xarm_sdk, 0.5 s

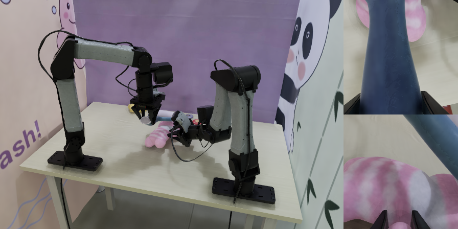R 218 -11 61, 24 91 -34, 94 -12 33, 20. L 139 62 158, 0 -5 -100, -20 -98 5, 44. Camera -698 -236 666, 85 21 -48, 24 -97 1
right.set_servo_cartesian([218.4, -10.9, 61.0, 135.3, -61.9, 123.8])
right.set_gripper_position(172)
left.set_servo_cartesian([138.6, 62.1, 158.0, 177.3, -0.8, -11.7])
left.set_gripper_position(383)

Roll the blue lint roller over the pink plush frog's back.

right.set_servo_cartesian([204.4, -18.8, 34.5, 145.4, -60.6, 115.7])
right.set_gripper_position(119)
left.set_servo_cartesian([136.7, 50.5, 142.4, 177.3, -0.5, -10.5])
left.set_gripper_position(322)
